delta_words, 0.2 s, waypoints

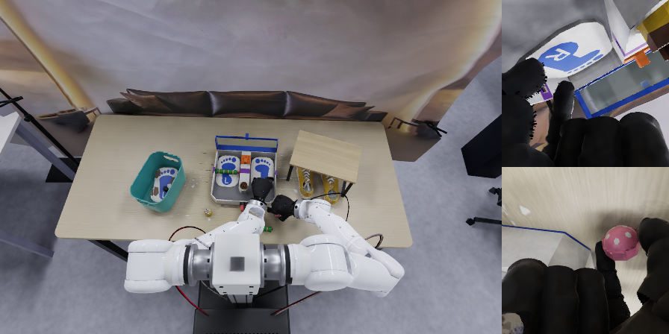R 133 1263 466, -15 98 -13, 65 0 -76, 29, tips -44 -126 197, -23 -159 195, -42 -128 96, -29 -131 86, -8 -124 84. L 76 1220 592, 27 84 46, 2 -48 87, 20, tips -11 139 198, -8 161 183, -28 134 93, -16 135 89, 2 128 78. Camera 1279, 1 87 49, 100 -1 0

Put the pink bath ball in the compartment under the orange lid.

R right 0 tipaway 0 close 29i500500500l500500500 L up 14 near 12 tipaway 0 open 4
